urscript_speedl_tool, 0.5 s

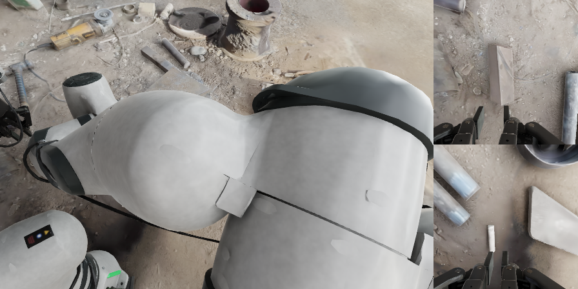R -245 668 236, -2 97 -24, 100 -1 -10, 16. L -566 624 374, 0 100 0, 85 0 52, 29. Camera 759, 3 87 49, 100 -4 0

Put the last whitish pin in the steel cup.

speedl(in_tool([-0.027, -0.020, 0.009, -0.01, -0.05, -0.03]), a=5) # right
rq_move(211) # right
speedl(in_tool([0.000, 0.000, 0.000, 0.00, 0.00, 0.00]), a=5) # left
rq_move(172) # left
